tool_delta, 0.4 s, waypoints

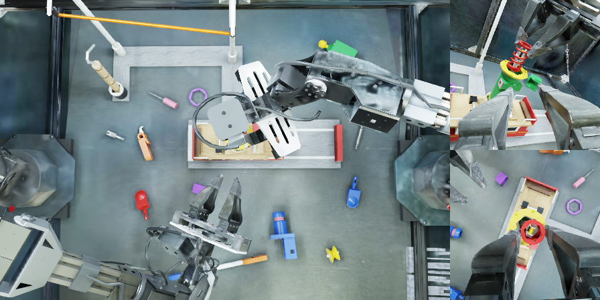R 17 635 93, -44 88 -19, -41 -1 91, 26. L -7 658 -3, 32 1 95, 82 -51 -27, 26. Camera 857, -2 100 8, 100 2 0

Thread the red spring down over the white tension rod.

R499499503500500498474 L499499500500500500501
